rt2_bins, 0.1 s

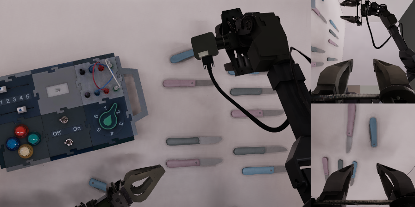R 491 -273 86, 0 0 -100, 98 19 0, 60. L 216 -78 195, 50 -87 1, 0 1 100, 44. Camera 301 -4 844, 8 -11 -99, -4 -99 11

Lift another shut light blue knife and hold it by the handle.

0 131 138 125 128 127 132 32 128 128 128 128 128 128 91
